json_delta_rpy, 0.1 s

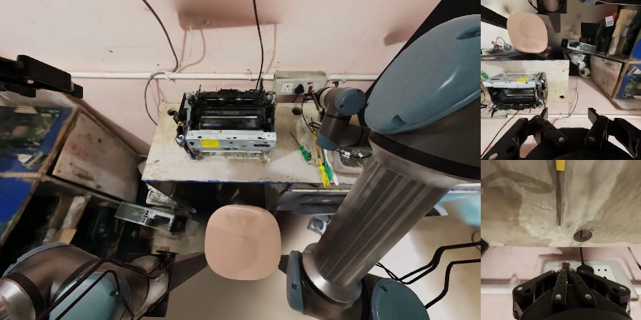R 724 -307 82, 76 0 -65, 0 100 -1, 0. L 378 365 413, 46 1 -89, 0 100 1, 88. Camera 122 1 651, 43 2 -90, 2 -100 -1

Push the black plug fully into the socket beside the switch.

{"right": {"position": {"x": -9.0, "y": 0.3, "z": 12.4}, "grip": 0.46}}
